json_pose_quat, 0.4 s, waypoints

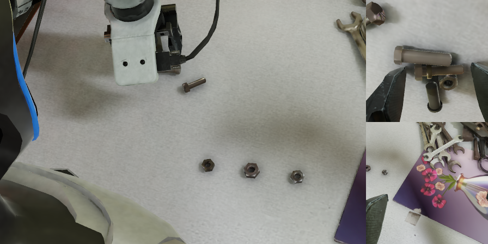R 164 -273 193, 74 34 -58, 41 -91 -2, 82. L 337 117 13, 1 0 -100, -39 92 0, 51. Camera -64 -220 701, 40 33 -85, 38 -91 -17
{"right": {"position": [0.164, -0.273, 0.193], "rotation": [0.105, -0.870, -0.181, -0.446], "gripper": 0.082}, "left": {"position": [0.337, 0.117, 0.013], "rotation": [0.003, -0.198, 0.980, 0.001], "gripper": 0.051}}

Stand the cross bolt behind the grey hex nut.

{"right": {"position": [0.164, -0.273, 0.194]}, "left": {"rotation": [0.003, -0.195, 0.981, 0.003], "gripper": 0.009}}
